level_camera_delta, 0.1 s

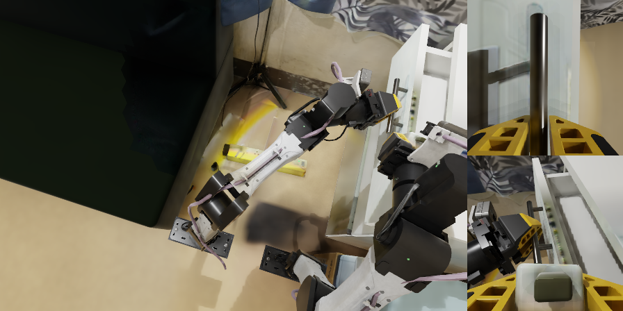R 348 522 178, 40 46 79, 89 -1 -45, 36. L 385 610 302, 99 1 14, 1 -100 2, 12. Camera 1321, 1 96 28, 100 -1 0

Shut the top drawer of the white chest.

R500500500500500500486 L419497522500500501488
